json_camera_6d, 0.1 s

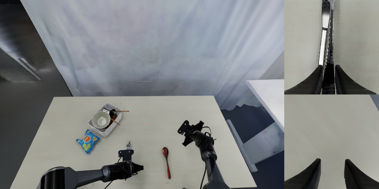R 279 217 857, 1 5 100, 63 -78 3, 30. L -78 412 811, -4 39 92, 100 -2 6, 14. Camera 955, 3 -66 -75
{"right": {"position": [0.279, 0.217, 0.857], "rotation": [-0.777, -0.628, 0.038, 0.629, -0.777, 0.032], "gripper": 0.030}, "left": {"position": [-0.078, 0.412, 0.811], "rotation": [-0.046, -0.922, 0.385, 0.998, -0.025, 0.059], "gripper": 0.014}}

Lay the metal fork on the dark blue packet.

{"right": {"position": [0.279, 0.217, 0.857], "rotation": [-0.777, -0.628, 0.038, 0.629, -0.777, 0.031], "gripper": 0.030}, "left": {"position": [-0.059, 0.431, 0.818], "rotation": [-0.001, -0.931, 0.365, 1.000, 0.011, 0.030], "gripper": 0.000}}
